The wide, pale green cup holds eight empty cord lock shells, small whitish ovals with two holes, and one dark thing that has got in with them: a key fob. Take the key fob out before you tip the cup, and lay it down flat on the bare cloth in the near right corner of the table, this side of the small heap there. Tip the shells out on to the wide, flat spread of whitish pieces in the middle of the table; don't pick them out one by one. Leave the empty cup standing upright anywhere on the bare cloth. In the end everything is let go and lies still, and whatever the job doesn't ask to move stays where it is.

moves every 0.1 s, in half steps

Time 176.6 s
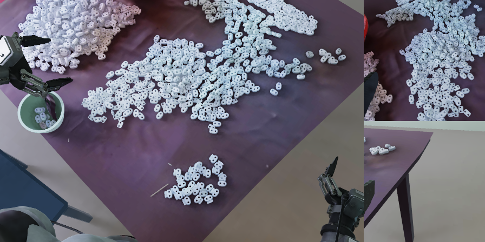C573 R604743298544528585589501454101e523736156 L441703347572557541550499413101e358681233

L497506499501506504500
L493514498502514510500
L482530498503528520490e473426541
L475540497506540528490e469414559
L466554496504546533485
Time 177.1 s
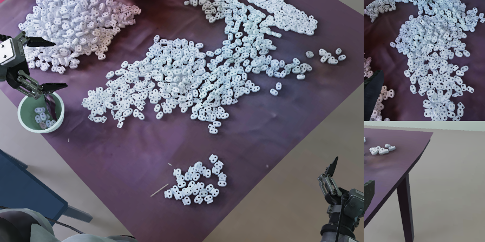C573 R604743298544528585589501454101e523736156 L438709345570566526527509404091e354670241

L467552498504548533491
L468550500507548534487
L470550499507548534491
L471550496506548532486e501446575
L471548498506548532490e504444571
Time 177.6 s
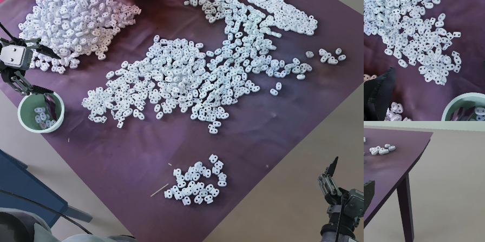C573 R604743298544528585589501454101e523736156 L431722344554584503479517404072e353659261

L468550495507548534486
L473550496507550534491
L474548495507550534487
L474546495506550532491
L474546493506550532486
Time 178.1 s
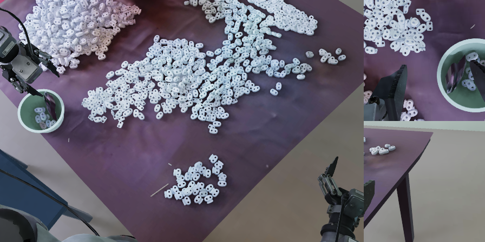C573 R604743298544528585589501454101e523736156 L422734344525597491435510425053e356653276

L476548492506550532491
L481544490504546528488
L481540490504540526493
L486528492503528518493
L495518491502518510500
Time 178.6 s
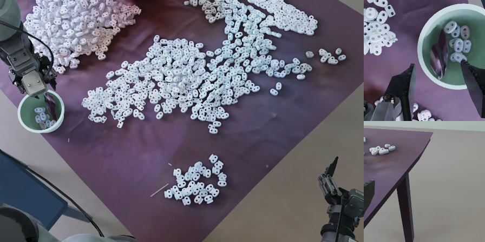C573 R604743298544528585589501454101e523736156 L417743343501600492413497450039e359652284

L496510495500508504500
L500506496
hold
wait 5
L496520501
L493538505
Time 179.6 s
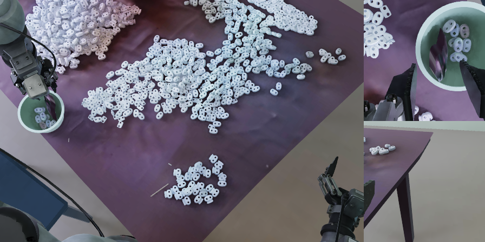C573 R604743298544528585589501454101e523736156 L417746343500600492412496452038e359652286

L489560504
L487570505
L485556499
L487536494e500512500
L490526495e498514494
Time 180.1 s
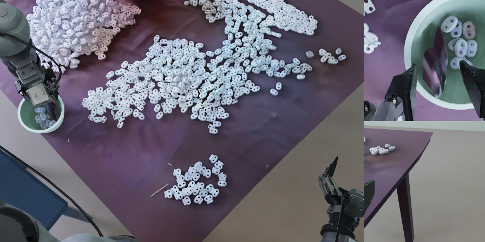C573 R604743298544528585589501454101e523736156 L414759343499600491412495453038e360652288

L492522497
L488526496
L486532497
L490522495501500502462
L494508496501500502462
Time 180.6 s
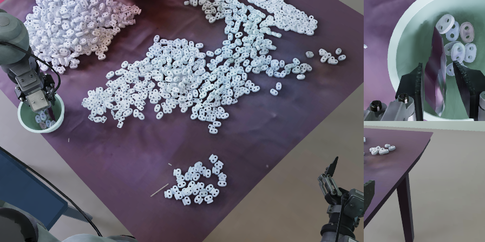C573 R604743298544528585589501454101e523736156 L412765342498600492412495452018e360653288

L502500499500500500474
L505500502501500497490
L504500500502500499490
L504500500502500499490
hold
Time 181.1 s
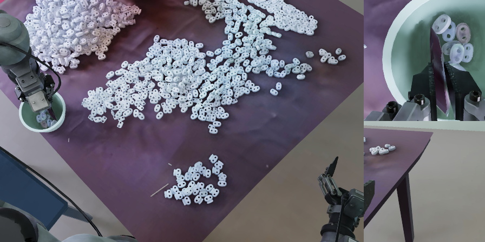C573 R604743298544528585589501454101e523736156 L412765342498600492412495452010e360653287

hold
hold
L501482497497498499490
L502466493495494498490
L501424491493488498490
L501390487490484497490
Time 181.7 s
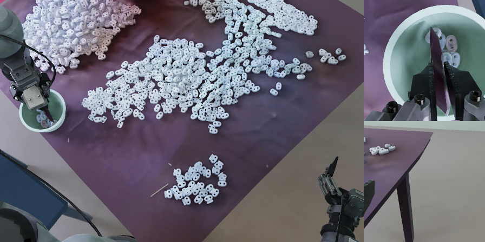C573 R604743298544528585589501454101e523736156 L412755338500599485415492448010e359653285

L522400479484474493490
L539426468479466491490
L554472445472456494490
L566502432466448496490
L577516421466446494490
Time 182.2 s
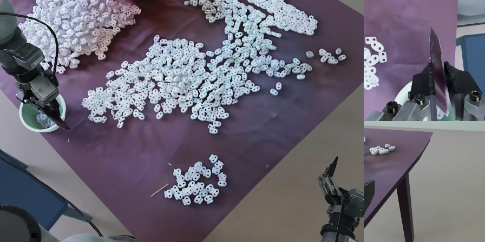C573 R604743298544528585589501454101e523736156 L427744326518593467440483421010e359650284

L577516421467446493490
L575516417470446494490e490518478
L575516417471448498490e487524471
L584512416471448498490
L584512416472450500490
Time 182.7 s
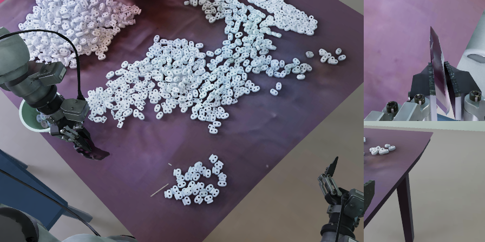C573 R604743298544528585589501454101e523736156 L449748307541582459484462409011e357652280

L579514416473450502490
L583514415474452504490
L582512413472454506490
L583510410471456507490
L583510410469458508490
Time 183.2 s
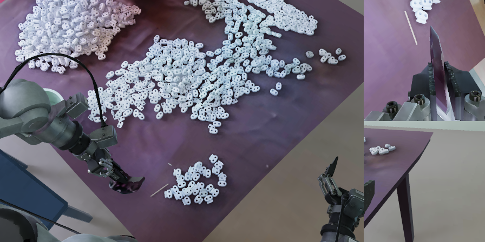C573 R604743298544528585589501454101e523736156 L470752288555575463527442423011e357653279

L583512408468460510490
L583512410466462511490
L585510409465464509490e541496596
L573518418467472508490
L560526421469478508490
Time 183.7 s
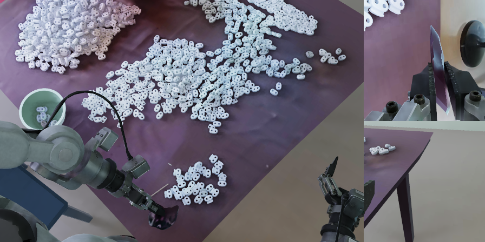C573 R604743298544528585589501454101e523736156 L491756270562569463554428457011e367654298

L537544445481488505490
L521556460490496502490
L511556479
L504550483e575508567
L503532490e562500549
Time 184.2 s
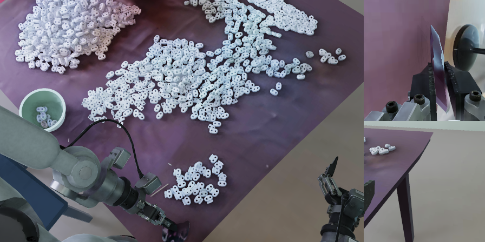C573 R604743298544528585589501454101e523736156 L496767263563567461557426465011e385657319

L500520496
L503506501500500500514
L501502502500500500510
L495502504500500500526e512490508
L493500505499500498519e508486505
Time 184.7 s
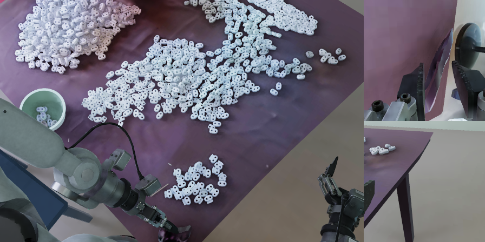C573 R604743298544528585589501454101e523736156 L496769263563567460557426465030e389656323

L487500511502502499529
L482498515502500499519
L478496521501500497523
L473498523499500498514
L485500521500498500509
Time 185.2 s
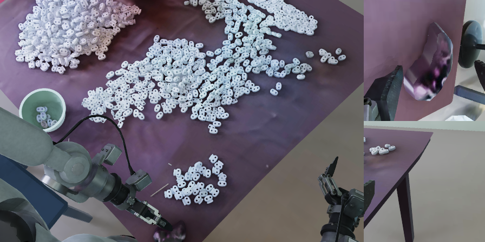C573 R604743298544528585589501454101e523736156 L490770266562567460557426464063e383653318

L498498511
L503496503
L503496501
L503496501
L503496501
L503496501
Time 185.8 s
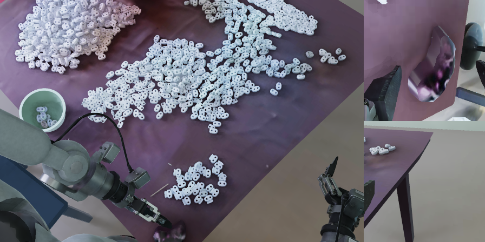C573 R604743298544528585589501454101e523736156 L490769267562567461557426465065e381653315

hold
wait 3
L491490510504502499500
L480480521506504498500
L459454550510504494500
L442434572514508492500
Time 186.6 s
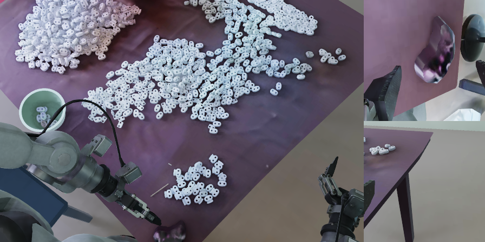C573 R604743298544528585589501454101e523736156 L482764270561568459553427458065e366654298

L439426598519504488500
L435428609525506488500e466446406
L413452602525510493500e487424456
L403470598526514494500
L397488606526512494495
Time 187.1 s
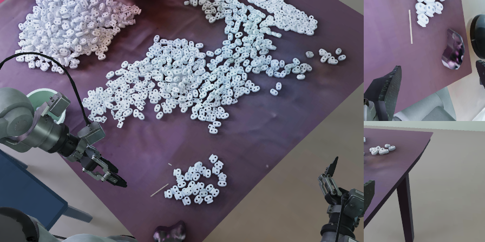C573 R604743298544528585589501454101e523736156 L464749293564569466540432438064e354650270

L401496609527514492495
L399500612529514491493
L397502610528514489495
L396502609526514490494
L396502609527514492500e501528513
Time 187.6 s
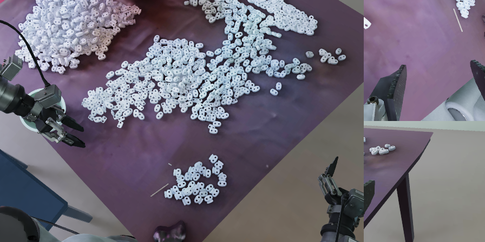C573 R604743298544528585589501454101e523736156 L439748318566569472521446418055e354650270

L398500608529514491494e503534518
L402498613530514488500
L399500612528514489494
L397500610527514492500
L405500599525512493495
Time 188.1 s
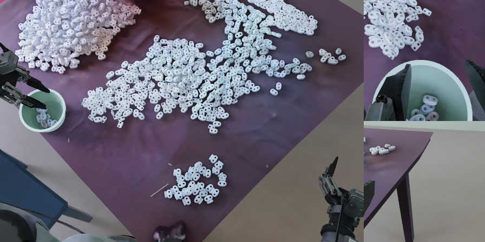C573 R604743298544528585589501454101e523736156 L416747343570568478502467406047e357655280

L417500590523510493500
L440502562514506497500
L458504542508502499500
L479502519
L486506503
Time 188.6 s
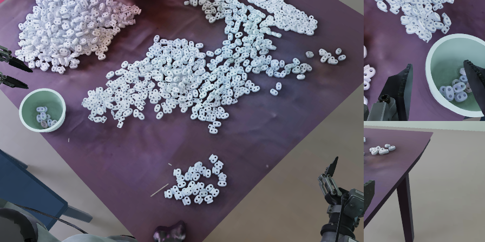C573 R604743298544528585589501454101e523736156 L405747354571567481497477403045e362653291

L496502500
hold
hold
L508514499
L516530498
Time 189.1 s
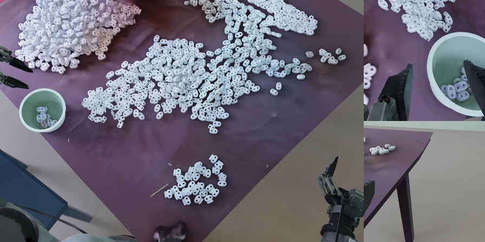C573 R604743298544528585589501454101e523736156 L406749354572568482497477403045e363653293

L526552490498502501493
L534564487498502501493
L530566484498502501489
L526560484498500501493
L514544486497500503493
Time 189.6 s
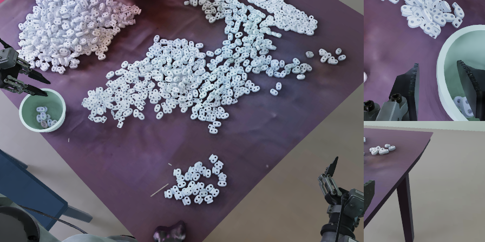C573 R604743298544528585589501454101e523736156 L413762353571568482497477403033e367654300

L510530488
L505514496500500500468
L503506497500500500469
L499502498498500501480
L499502498500500500490
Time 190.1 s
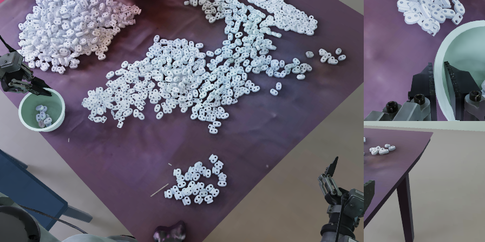C573 R604743298544528585589501454101e523736156 L415765352571568481497477403011e368654301

L499502498500500500490
L499502498500500500490
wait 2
L505486502502502499490
L512468504503504497490
L550446519513506491490
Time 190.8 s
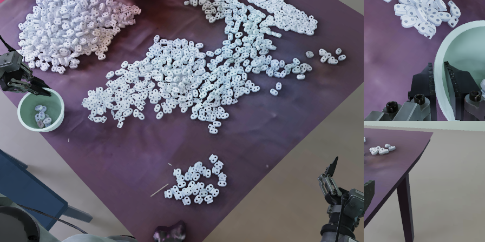C573 R604743298544528585589501454101e523736156 L416762352571568481495478403011e367654300

L582434535523510487490
L615436543530514482490
L629448547533516481490
L632456543533516481490
L632456543532516483490
